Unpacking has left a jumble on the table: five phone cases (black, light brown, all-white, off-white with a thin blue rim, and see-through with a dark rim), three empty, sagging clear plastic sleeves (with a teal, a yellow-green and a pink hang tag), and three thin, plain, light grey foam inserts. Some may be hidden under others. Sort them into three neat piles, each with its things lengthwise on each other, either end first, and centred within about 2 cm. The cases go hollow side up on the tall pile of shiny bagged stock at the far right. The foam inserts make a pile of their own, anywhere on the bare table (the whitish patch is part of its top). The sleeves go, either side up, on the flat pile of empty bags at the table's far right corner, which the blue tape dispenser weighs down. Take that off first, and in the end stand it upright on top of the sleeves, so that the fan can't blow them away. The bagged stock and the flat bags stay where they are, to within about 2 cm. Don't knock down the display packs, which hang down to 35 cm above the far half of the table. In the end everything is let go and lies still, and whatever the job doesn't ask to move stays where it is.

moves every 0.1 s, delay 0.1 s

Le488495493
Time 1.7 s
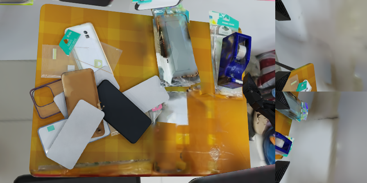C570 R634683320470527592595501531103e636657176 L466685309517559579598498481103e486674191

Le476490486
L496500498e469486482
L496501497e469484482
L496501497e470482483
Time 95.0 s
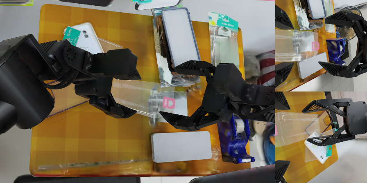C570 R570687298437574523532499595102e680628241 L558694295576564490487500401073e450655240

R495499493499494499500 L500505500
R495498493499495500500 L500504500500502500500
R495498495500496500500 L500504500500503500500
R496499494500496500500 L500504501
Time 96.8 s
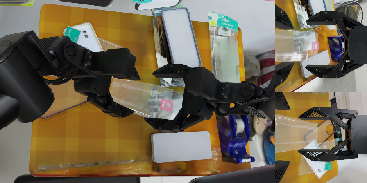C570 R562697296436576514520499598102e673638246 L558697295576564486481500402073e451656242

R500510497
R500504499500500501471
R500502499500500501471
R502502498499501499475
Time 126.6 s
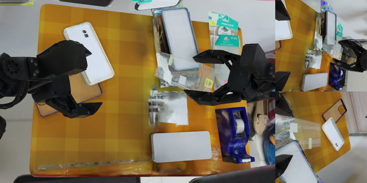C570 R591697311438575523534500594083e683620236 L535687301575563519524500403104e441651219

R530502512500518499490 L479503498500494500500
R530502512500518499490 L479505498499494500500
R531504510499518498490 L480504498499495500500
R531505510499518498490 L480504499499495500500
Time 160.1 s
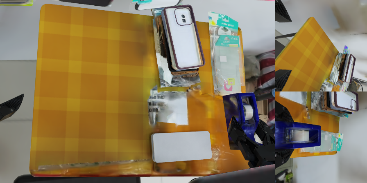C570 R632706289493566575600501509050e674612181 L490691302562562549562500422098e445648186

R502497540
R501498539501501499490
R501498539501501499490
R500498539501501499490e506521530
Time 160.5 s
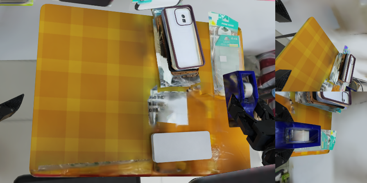C570 R633705304494565576600501507050e678620192 L490691302562562549562500422098e445648186

R501499539501502499490e504520531
R501497540
R501497539
R502498535501501499490
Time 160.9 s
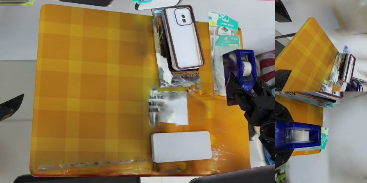C570 R633705318496565576600501505050e680627204 L490691302562562549562500422098e445648186

R502498531
R501498525
R502498516
R502502511500501499490
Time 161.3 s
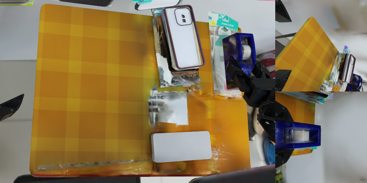C570 R633705328497564576600500504050e681630214 L490691302562562549562500422098e445648186

R502507509
R502507510
R502505509
R501504508e495510502
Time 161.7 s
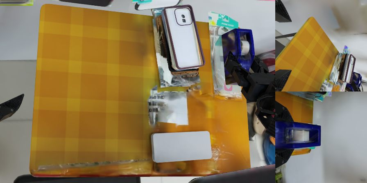C570 R633707332498565576600500503050e681632217 L490691302562562549562500422098e445648186

R501505507e495510501
R502504506
R502503504
R502504502
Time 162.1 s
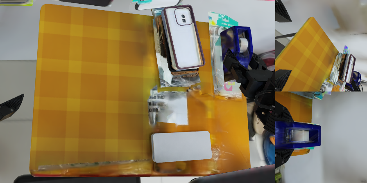C570 R633708334498565576600500503050e679635217 L490691302562562549562500422098e445648186

R501503500
R502502500
R502501500500501500535
R502501500500501500535
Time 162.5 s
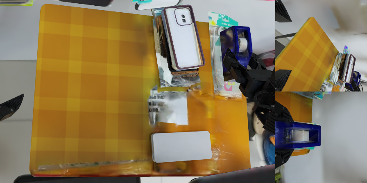C570 R633709334498564577600500503052e679636217 L490691302562562549562500422098e445648186

R501502499499501500529
R502503498499500500512
R501502498
R502502498
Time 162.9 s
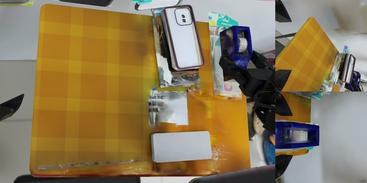C570 R633708335498564577600500503083e679636217 L490691302562562549562500422098e445648186

R501501499
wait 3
R500492499
R500483499
R500470490500500499508
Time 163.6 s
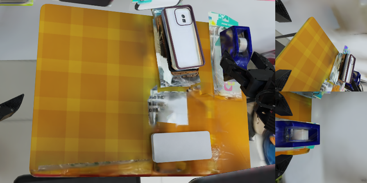C570 R634707334498565576600500502084e680634216 L490691302562562549562500422098e445648186

R501463479500500499508
R500462469500499500515
R502464464500500500512
R502479476500500500508
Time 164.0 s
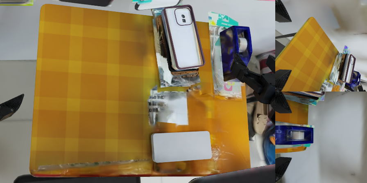C570 R634693326498564577600500503094e682626210 L490691302562562549562500422098e445648186

R501492491
hold
hold
hold
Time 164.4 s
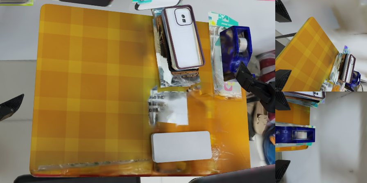C570 R634689322498564576600500503100e681625203 L490691302562562549562500422098e445648186

hold
hold
hold
hold
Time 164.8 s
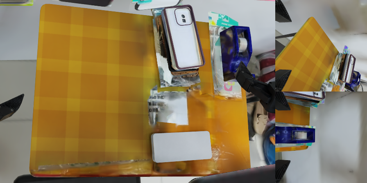C570 R634689322498564577600500503100e681625203 L490691302562562549562500422098e445648186

hold
hold
hold
hold
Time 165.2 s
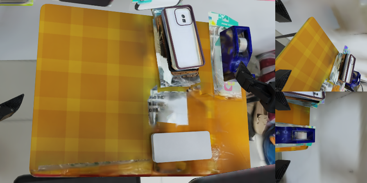C570 R634689322498564577600500503100e681625203 L490691302562562549562500422098e445648186

hold
hold
hold
hold
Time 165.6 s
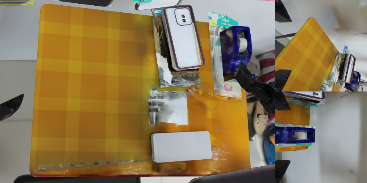C570 R634689322498564577600500503100e681625203 L490691302562562549562500422098e445648186

done
